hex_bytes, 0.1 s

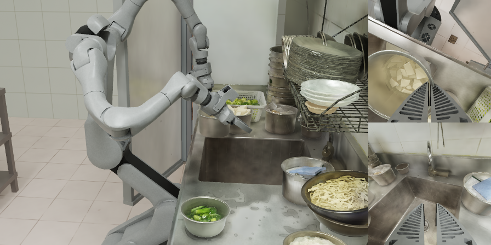R 257 637 1678, 71 61 34, 32 14 -94, 28. L 122 693 2096, 16 99 0, -35 6 94, 2. Camera 851, 0 34 94, 100 0 0

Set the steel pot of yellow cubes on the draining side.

8406D488A8747DA7A6BF974A76A816836820935FFF
